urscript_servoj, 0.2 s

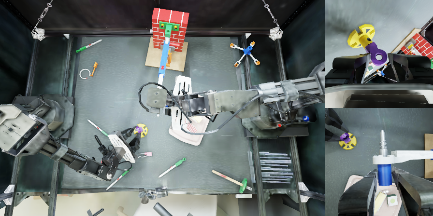R joints 8 -3 4 -19 62 19, -6 -27 269, 22 48 -85, 97 -12 19, 17. L joints -38 25 24 -121 -73 -90, -69 86 62, 74 -38 -56, 67 42 61, 30. Camera -165 -10 877, 23 -1 -97, -1 -100 1
servoj([0.1443, -0.0591, 0.0783, -0.3398, 1.0815, 0.3267]) # right
rq_move(183) # right
servoj([-0.6694, 0.4282, 0.4226, -2.1184, -1.2754, -1.5777]) # left
rq_move(132) # left

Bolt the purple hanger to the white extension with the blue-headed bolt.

rq_move(255) # right
servoj([-0.6671, 0.4049, 0.4151, -2.1319, -1.2894, -1.5456]) # left
rq_move(255) # left
